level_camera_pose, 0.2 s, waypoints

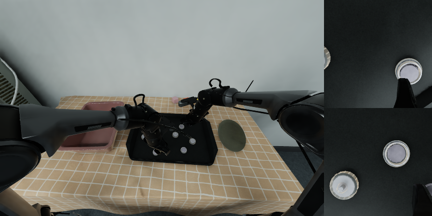R 147 474 390, -10 97 22, 92 1 40, 19. L -20 471 255, 10 99 10, 71 0 -70, 42. Camera 534, 0 68 73, 100 0 0
R537619348490597522592501540019 L495618314510599510571500430042

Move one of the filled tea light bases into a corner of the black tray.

R532617348488596524590500544013 L494618312511599510571500430043
